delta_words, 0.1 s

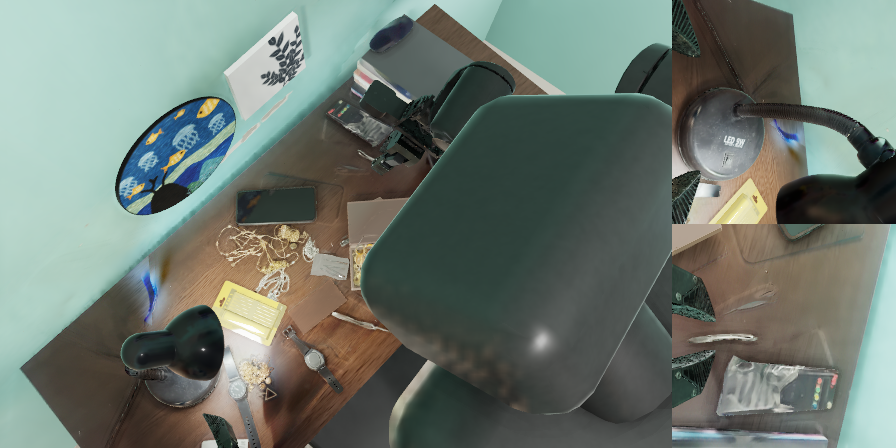R 94 980 438, -32 93 17, 49 0 87, 29. L -267 908 -83, -48 57 67, 81 0 58, 95. Camera 1018, 0 96 28, 100 0 0

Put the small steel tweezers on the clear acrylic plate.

R left 2 down 1 away 1 tipaway 0 close 1
